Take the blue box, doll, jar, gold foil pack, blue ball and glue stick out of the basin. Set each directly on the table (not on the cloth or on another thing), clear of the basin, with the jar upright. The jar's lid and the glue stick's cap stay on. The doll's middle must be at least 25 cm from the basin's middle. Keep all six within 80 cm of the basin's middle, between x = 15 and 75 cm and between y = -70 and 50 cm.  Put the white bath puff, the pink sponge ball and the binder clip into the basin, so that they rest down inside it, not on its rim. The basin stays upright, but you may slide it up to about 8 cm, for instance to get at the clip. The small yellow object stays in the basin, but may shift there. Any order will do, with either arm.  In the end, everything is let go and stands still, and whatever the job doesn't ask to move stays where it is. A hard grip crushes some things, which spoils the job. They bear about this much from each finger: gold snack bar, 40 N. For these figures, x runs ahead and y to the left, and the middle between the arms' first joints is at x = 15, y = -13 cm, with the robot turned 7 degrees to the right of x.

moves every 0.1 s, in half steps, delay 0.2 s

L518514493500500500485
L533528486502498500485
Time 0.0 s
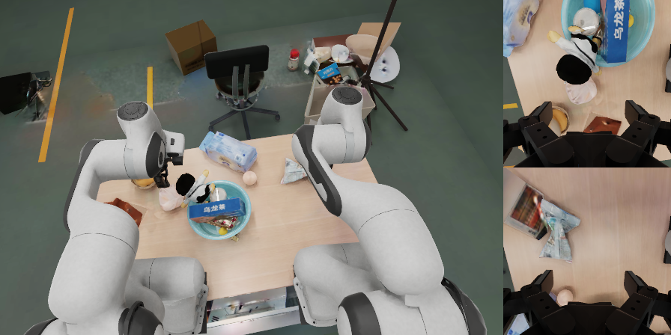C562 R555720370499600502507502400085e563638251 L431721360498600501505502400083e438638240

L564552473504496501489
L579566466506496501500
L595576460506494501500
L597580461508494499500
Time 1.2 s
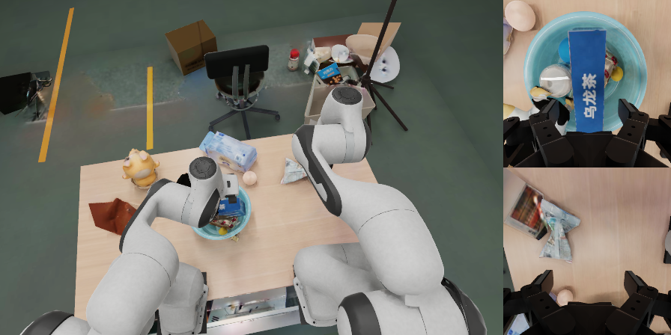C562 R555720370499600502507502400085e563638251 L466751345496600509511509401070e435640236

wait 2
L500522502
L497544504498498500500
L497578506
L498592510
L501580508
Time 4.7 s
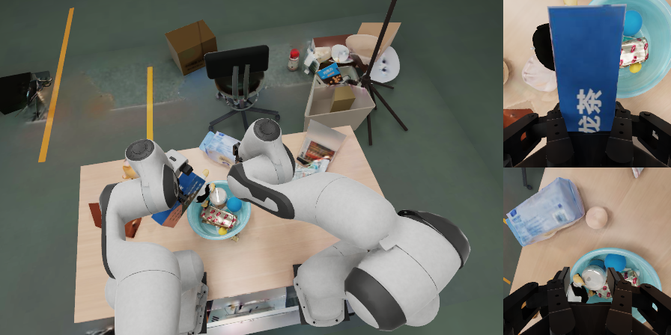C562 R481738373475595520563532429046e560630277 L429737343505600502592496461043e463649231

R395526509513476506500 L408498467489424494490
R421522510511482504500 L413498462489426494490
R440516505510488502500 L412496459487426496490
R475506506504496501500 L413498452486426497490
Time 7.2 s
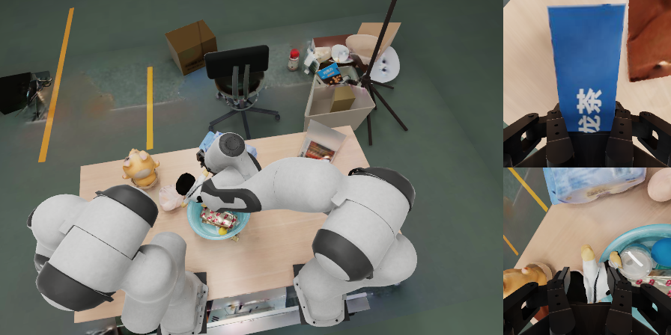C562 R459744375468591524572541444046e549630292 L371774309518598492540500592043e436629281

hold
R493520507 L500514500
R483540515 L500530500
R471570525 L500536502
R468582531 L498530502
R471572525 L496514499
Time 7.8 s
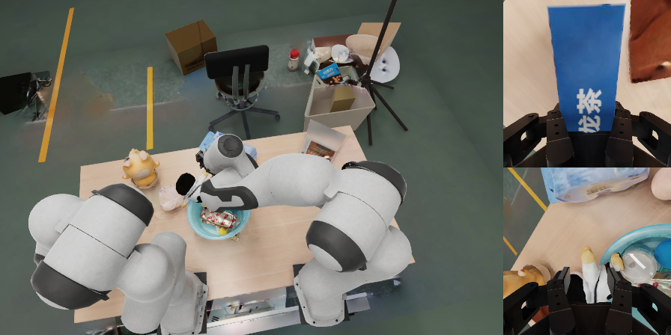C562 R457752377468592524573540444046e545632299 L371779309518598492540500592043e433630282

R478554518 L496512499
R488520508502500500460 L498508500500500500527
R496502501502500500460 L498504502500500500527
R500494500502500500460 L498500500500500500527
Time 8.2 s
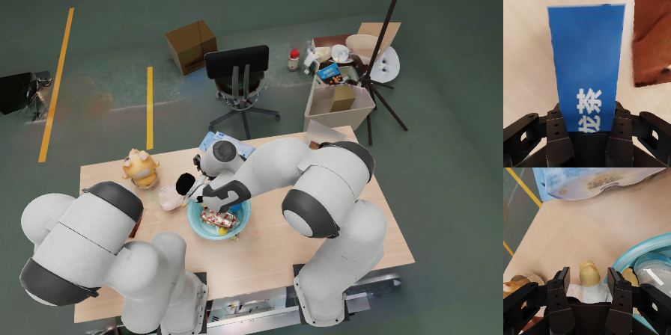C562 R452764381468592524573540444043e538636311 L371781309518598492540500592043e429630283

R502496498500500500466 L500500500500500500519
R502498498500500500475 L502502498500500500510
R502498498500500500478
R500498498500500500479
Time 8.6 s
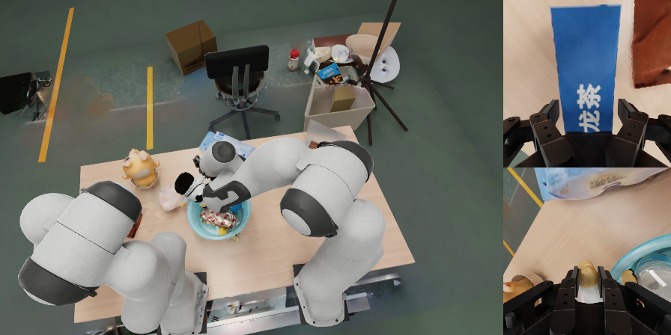C562 R452763381467591524573541444021e538637311 L371781309518598492540500591070e428630283

R500498498500500500480
R500500500500500500480
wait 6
R500478500 L496478501
R500458500 L491458504
R504418499 L503424515500504500500
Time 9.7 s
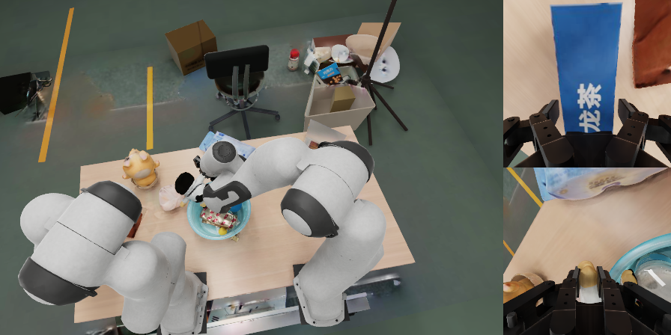C562 R452762381467591524573541445019e539635309 L370781309517598492540500592070e432630282

R509400496 L518410526500508498500
R551414489493498495490 L563436546500514498515
R593442482487498492490 L595468560500522500515
R622482480483496491490 L614496568500524500512
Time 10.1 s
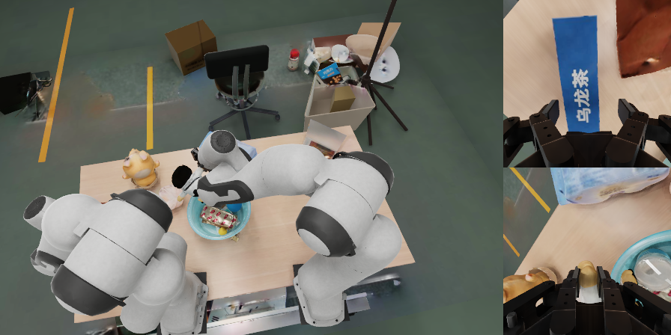C562 R455744380469592523573539444019e546632298 L374765314517598491546500589073e447631278

R624498478483496491490 L610492565500522502500
R620508475483496491490 L606490564500522500500
R622502480485496491490 L608494565500524500500
R622500478483496491490 L610498565500524500500
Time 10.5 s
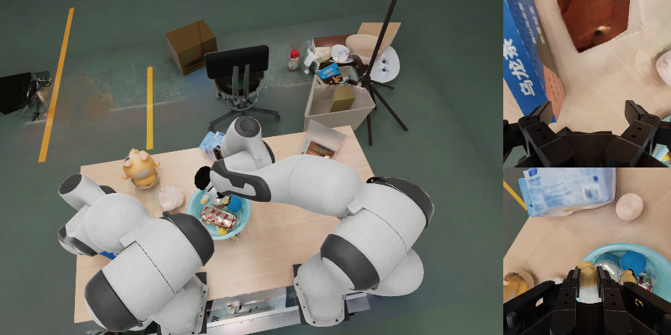C562 R481743376476596512577526442019e556630284 L397763327514598488561501579085e460633270

R622502478483496491490 L608498565500522500500
R624504480485496491490 L608500566500522498500
R622504478485496491490 L608504566498522498500
R622502478483496491490 L608506566498522498500
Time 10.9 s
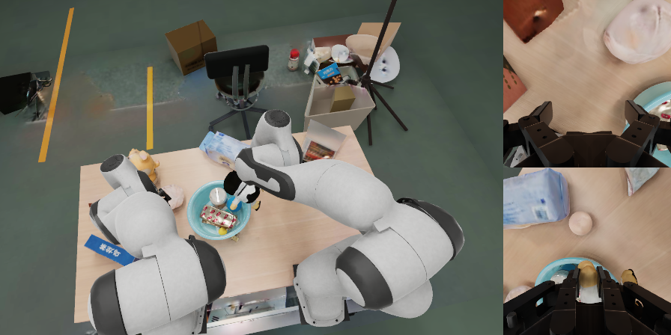C562 R507744372483599500580514441019e563630276 L419763341511598486575501566085e462635265

R622500480483496491490 L607506568498524500500
R622502480483494491490 L608502566498524498500
R622504478483494491490 L608504566498522498500
R620512479485496493490 L598504563498520500500
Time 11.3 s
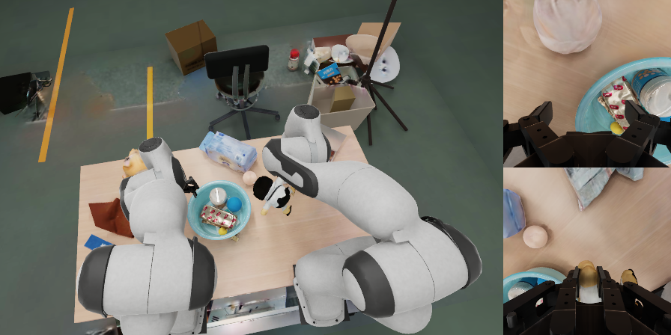C562 R534744368491599487582500443019e565631271 L442764354510598483586500552085e457633271

R619520481487496494490 L593504560498520500500
R615536482489496494490 L569502545498516500500
R611548484489496494490 L548502535498510500500
R604562487492498497490 L518502513
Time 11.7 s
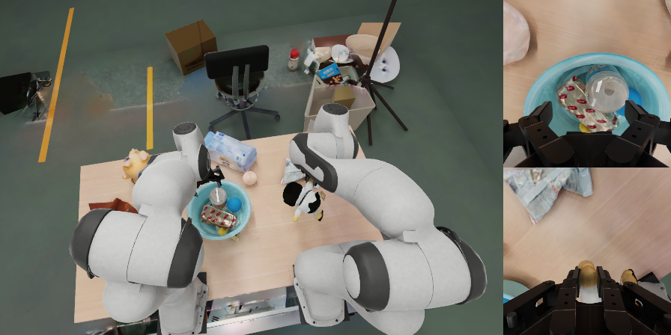C562 R559749363497597477583489445019e566631272 L461765366508598481592500539085e451631281

R600572488494498499490 L507502505
R590586488
R583592491498498500490
R572592493
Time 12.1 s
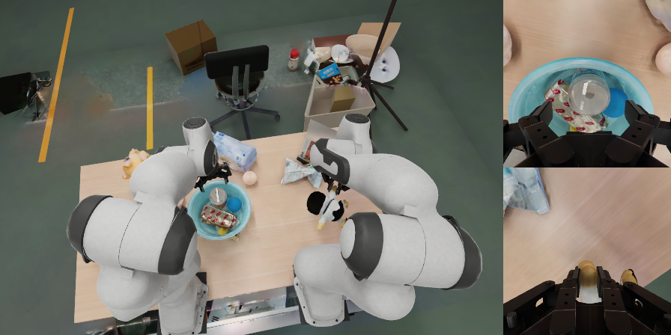C562 R580763360499596472583485446019e566630284 L463765367508598480593500537085e449631286

R567588492
R549568497
R537548499
R514520503
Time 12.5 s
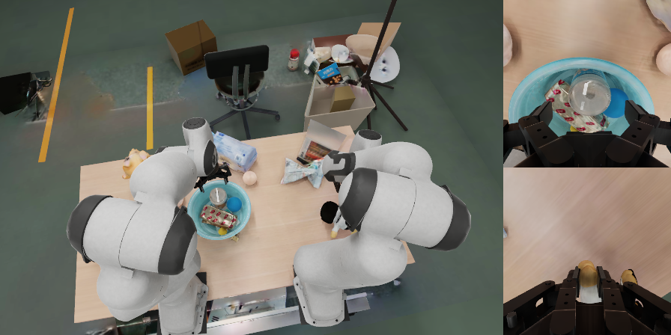C562 R594781357500596471583484447019e568631300 L463765367507598481593500537085e449631286

R502506502
hold
hold
hold
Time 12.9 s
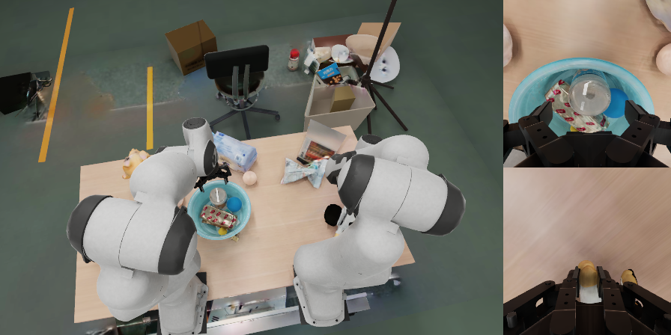C562 R596783357500596471583484447019e569632305 L463765367507598481593500537085e449631286

hold
hold
hold
hold
R500514500 L505518495500504500500
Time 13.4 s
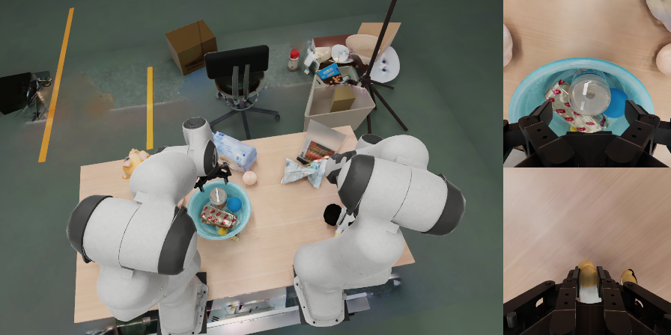C562 R596783358500596472583485447019e569632307 L463765367507598480593500537085e448631287

R500530500 L508538489500506500500
R500536498 L511568486500506498500
R500530500 L507582483
R500514502 L504572489
R500510502 L503556492
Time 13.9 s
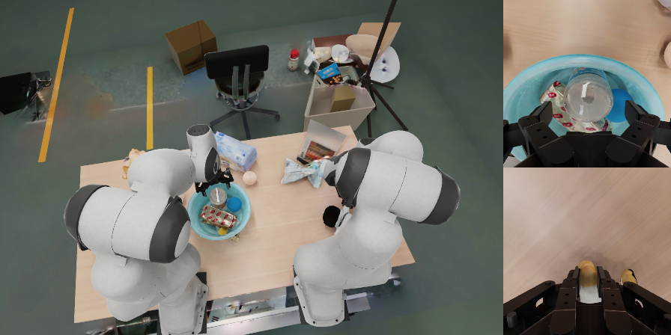C562 R596788357500596472583485447019e569634311 L465776364507598479594500533085e443632294

R502508502500500500527 L500524500502502502460
R502504502500500500527 L500506500502502500460
R500502502500500500527 L500496502502500500460
R500502500500500500519 L502498500500500500460
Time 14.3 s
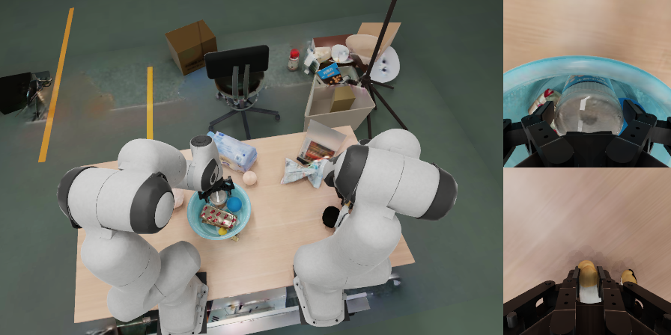C562 R596790358500596472583485447031e569634313 L466783363507598480594500533069e436634303

R500502500498500500510 L500500498500500500460
L500500500500500500460
L500500500500500500460
hold
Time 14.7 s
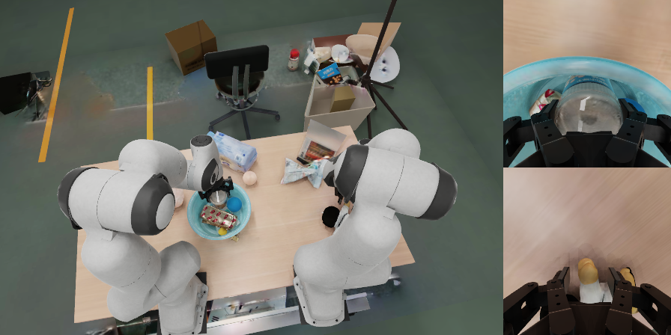C562 R596790358500596472583485447046e569634313 L466783363507598480594500533067e437634303

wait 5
R501480506 L500478500
R500460510 L500454500
R479428514502506498500 L500412500
R455414512505512497500 L502388498
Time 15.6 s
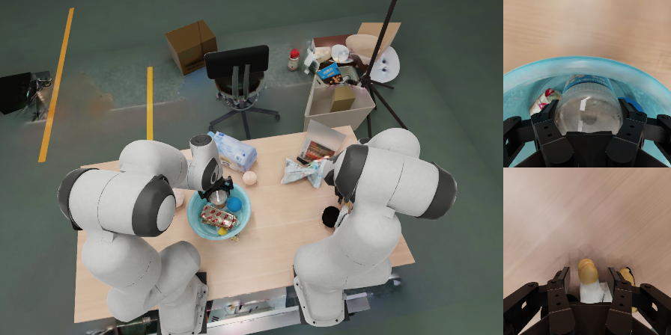C562 R596787359500596471583484447046e568633309 L465780363507598480594500533067e441633296

R415428499505520493532 L490376490500502498490
R391448486506526489532 L471380480500504498490
R380466480508528489530 L426430460498510498490
R381462482510530490521 L398474445498514498490
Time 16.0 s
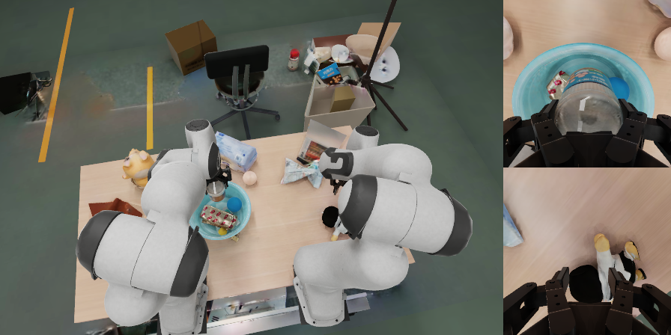C562 R581772360500597475574483435057e566630290 L463756362506598481595500532067e456632274

R381466482510532492513 L379510437500516498490
R377472484510532492500 L381508440502516500490
R375482483510532492500 L386508443502516502490
R377486484510532492500 L387512441500516500490
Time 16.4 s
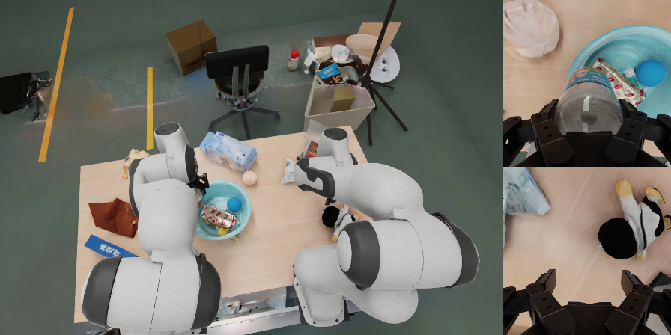C562 R556765357503598482555483418078e564630276 L440754350504598480598500521067e461635261

R377492484509532494500 L386530445500514498490
R377498486511532494500 L390544447500512500490
R377502486511532494500 L409572455500510500490
R375506485511532494500 L423588464500508500490
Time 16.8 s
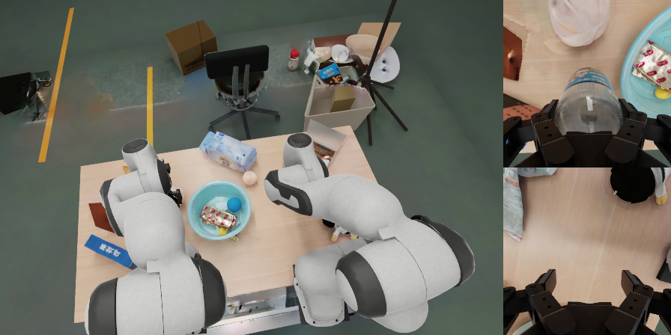C562 R531763354505599488533487406078e561631272 L417759338502598479599500511067e460635262

R374506487511532496500 L449584478
R378504488511534496500 L466568488
R378504488511534496500 L486530499
R376504488511532496500 L496508499
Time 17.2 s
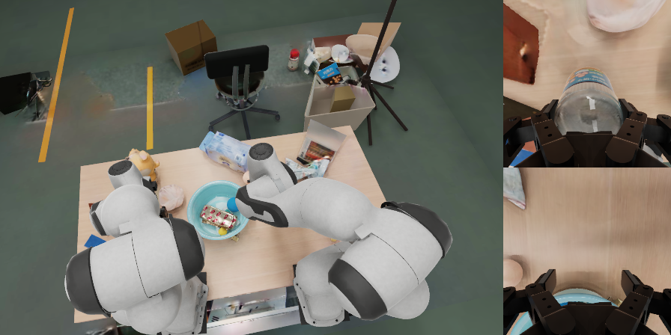C562 R505764351507600495508494401078e555630277 L405776332502598479600500508067e452631274

R378504490513532496500 L500494502
R380504490513532496500
R388504492511530498500
R394504493511528498500
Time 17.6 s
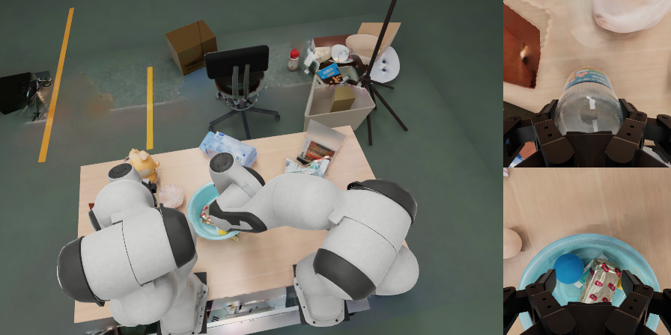C562 R479764347508600501484502401078e547631288 L405777332501598479600500508067e449630277

R423504498509522498500
R443502498507516497500
R478502498502508498500
R494500501
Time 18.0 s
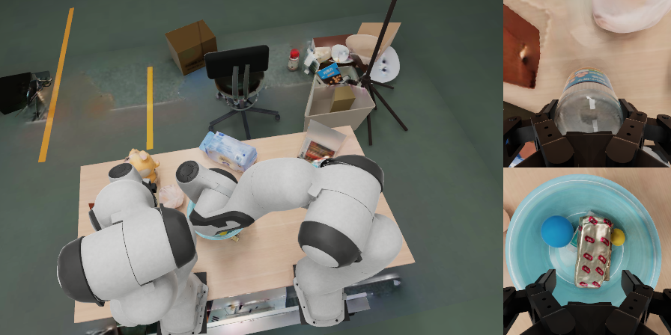C562 R462765346510599505468508406078e542633299 L405777332501598479600500508067e449630277

R504500501
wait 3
R504516501502500498500 L500516500
R504536499504500499500 L500530500
R503568496506500499500 L500536500
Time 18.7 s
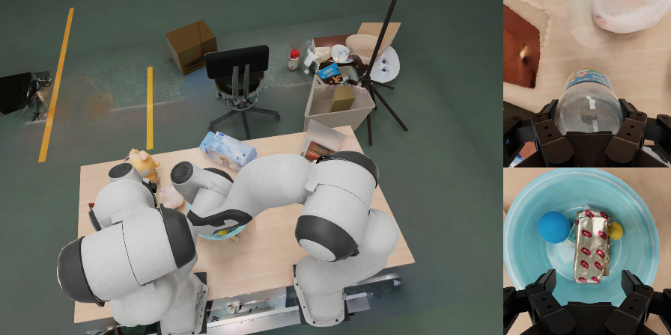C562 R461766346511599506467509406078e540634303 L405777332502598479600500508067e448630279

R502588498507502497500 L498530500
R504594501507502497500 L496516501
R503590505506502499500 L498514502
R503566507 L498508502500502500518
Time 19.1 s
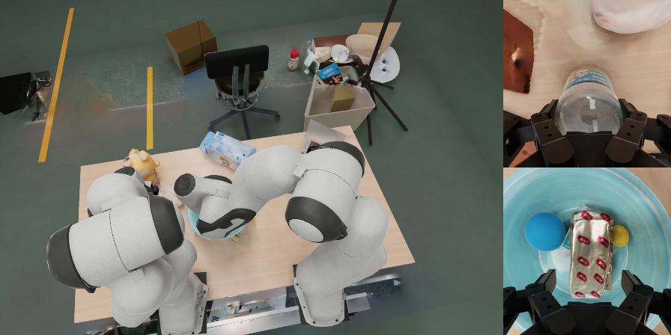C562 R463782344513599509467513407078e535638312 L405783332502598479600500508067e443630283

R503550507 L500504502500502500518
R497522508502500500460e478510498 L498500502500500500518
R497508504502500500460e482502487 L498500500500500500517
R494498497500500500460 L498500500500500500508
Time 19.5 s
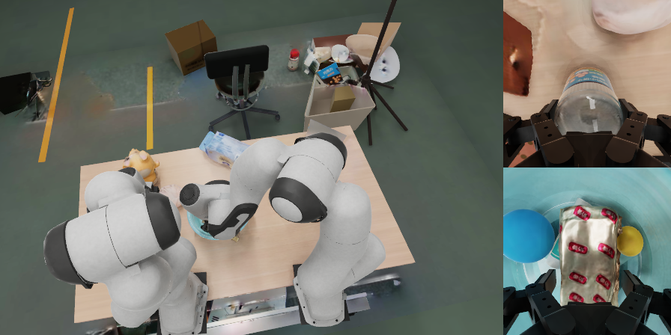C562 R464793346513598512466515407071e530643320 L405783332502598479600500508081e442630285

R500498498498500500460 L500502500
R504502503498500500460
R502502500500500500460
R501502496500500500460
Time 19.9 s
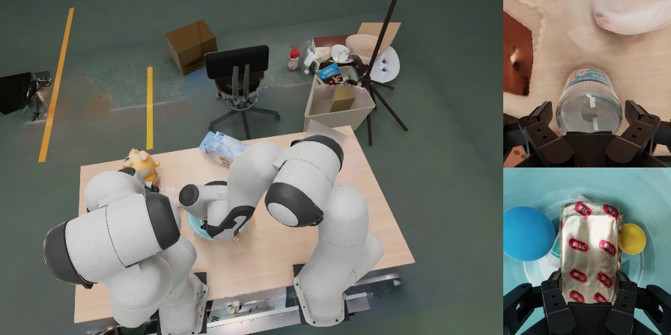C562 R463792346513599511466515407055e528643319 L405783332501598479600500508085e442630285

R500502498500500500460
hold
hold
hold
